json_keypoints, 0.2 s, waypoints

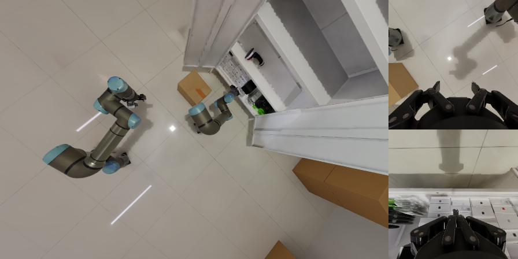R 240 -921 267, 27 -77 -58, 94 34 0, 0. L 405 7 398, 0 0 -100, 24 97 0, 88. Camera 100 -156 1301, -8 -17 -98, -38 -90 19
{"right": {"points": [207.8, -829.7, 337.3, 230.9, -924.8, 267.3, 249.7, -918.1, 267.2]}, "left": {"points": [405.5, 6.9, 518.1, 418.0, 59.4, 398.2, 392.7, -45.1, 398.0]}}

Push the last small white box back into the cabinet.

{"right": {"points": [192.5, -836.2, 332.5, 215.5, -931.9, 263.1, 234.6, -925.1, 263.0]}, "left": {"points": [405.4, 7.0, 518.7, 418.4, 59.4, 398.8, 392.4, -44.9, 398.6]}}
